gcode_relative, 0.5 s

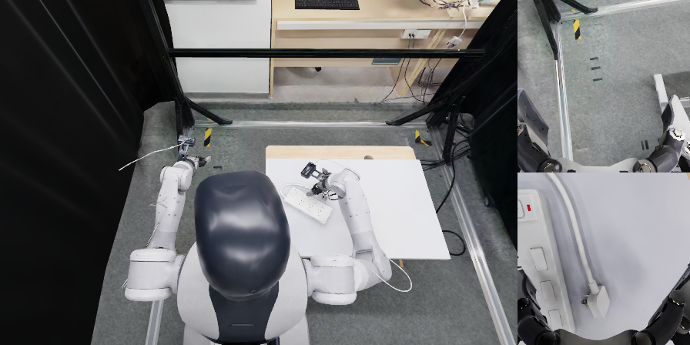R 469 -300 59, 41 30 -86, 77 -62 15, 126. L 557 250 161, 80 -11 -60, -14 -99 -1, 126. Camera -107 -48 1214, 48 1 -88, 1 -100 -1

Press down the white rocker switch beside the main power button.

T1 G91 G1 X0.0 Y1.8 Z-2.8 A-0.8 B0.6 C1.0 S126.2
